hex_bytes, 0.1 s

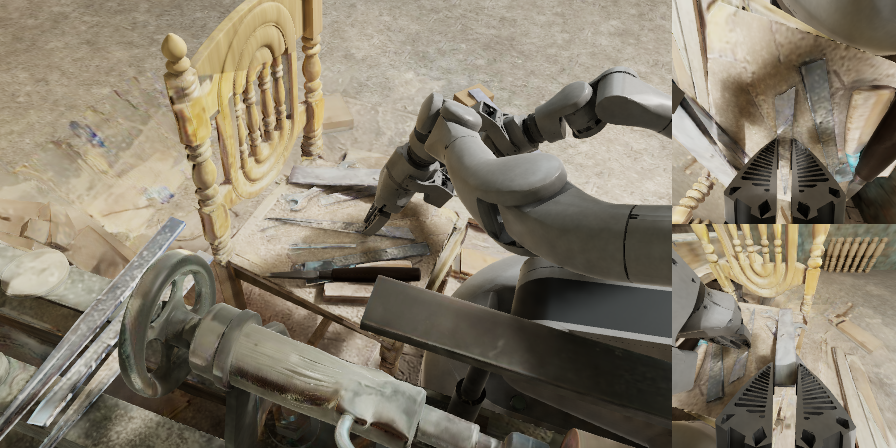R 198 905 894, -69 69 20, 28 0 96, 40. L 71 962 802, -34 93 10, -18 4 -98, 23. Camera 981, 0 77 64, 100 0 0

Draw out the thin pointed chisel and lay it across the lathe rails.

800800800800800800FFF7FB84475F7EE8047F2FFF
